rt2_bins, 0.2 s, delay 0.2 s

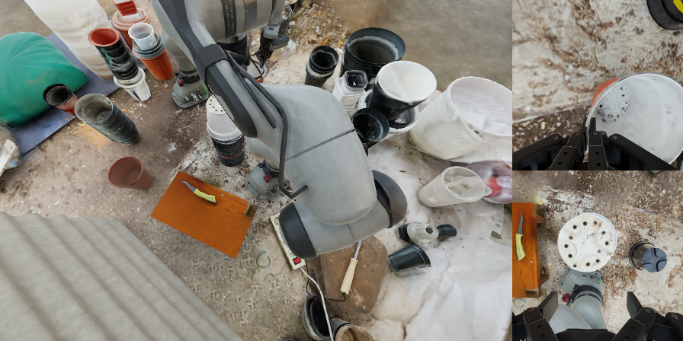R -51 -162 424, 0 -1 -100, 89 46 0, 88. L 345 165 107, -23 -1 -97, -97 -6 23, 5. Camera -281 -524 863, 23 28 -93, 76 -64 0

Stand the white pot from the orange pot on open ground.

0 126 129 121 128 128 130 0 128 128 128 128 128 128 167
